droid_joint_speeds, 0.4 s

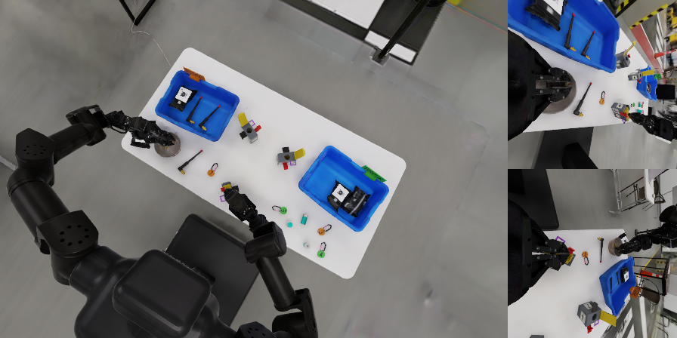R joints -11 -32 46 -126 -3 53 35, 312 60 92, 18 70 -70, 97 -23 1, 0. L joints -48 74 -90 -64 44 -30 -51, 371 394 64, 21 -67 -71, -96 -28 -2, 12. Camera 292 -82 1152, 15 9 -98, 52 -85 0

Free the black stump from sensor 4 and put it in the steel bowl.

[0.00, 0.00, 0.00, 0.00, 0.00, 0.00, 0.00, 1.00, 0.02, -0.06, 0.00, 0.09, 0.00, -0.05, -0.01, 0.76]
